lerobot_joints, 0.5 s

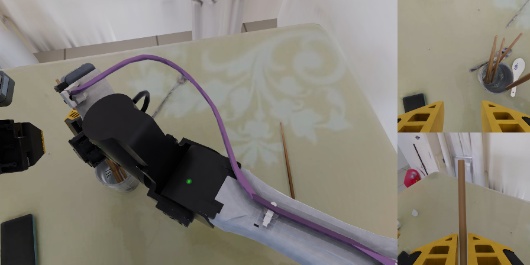R joints 54 96 82 -5 7 12, 318 188 308, 64 70 -31, 69 -70 -16, 4. L joints 13 78 98 -84 6 10, 277 274 303, 45 -1 -89, 1 -100 2, 28. Camera 97 19 698, 40 -4 -92, -9 -100 0
{"right_j1.pos": 54.3, "right_j2.pos": 96.0, "right_j3.pos": 82.5, "right_j4.pos": -5.1, "right_j5.pos": 6.7, "right_j6.pos": 12.4, "right_grip.pos": 4, "left_j1.pos": 12.5, "left_j2.pos": 77.9, "left_j3.pos": 97.8, "left_j4.pos": -83.6, "left_j5.pos": 6.4, "left_j6.pos": 10.3, "left_grip.pos": 30}

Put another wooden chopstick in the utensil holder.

{"right_j1.pos": 54.5, "right_j2.pos": 99.5, "right_j3.pos": 76.1, "right_j4.pos": 4.5, "right_j5.pos": 7.0, "right_j6.pos": 12.5, "right_grip.pos": 0, "left_j1.pos": 12.5, "left_j2.pos": 77.9, "left_j3.pos": 97.8, "left_j4.pos": -83.6, "left_j5.pos": 6.4, "left_j6.pos": 10.3, "left_grip.pos": 30}
